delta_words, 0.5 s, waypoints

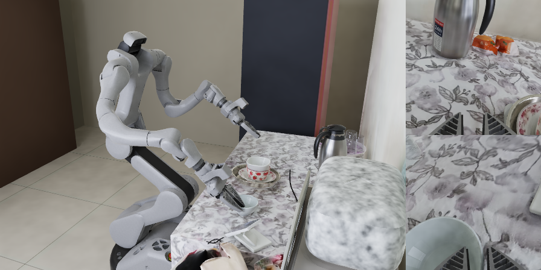R 153 813 1365, 68 73 -7, -40 28 -88, 18. L 285 688 1881, 69 57 -45, -39 -23 -89, 20. Base. Camera 865, 0 34 94, 100 0 0

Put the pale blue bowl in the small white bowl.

R up 13 away 2 tipaway 0 close 18 L right 0 tipaway 0 open 1 B500500500
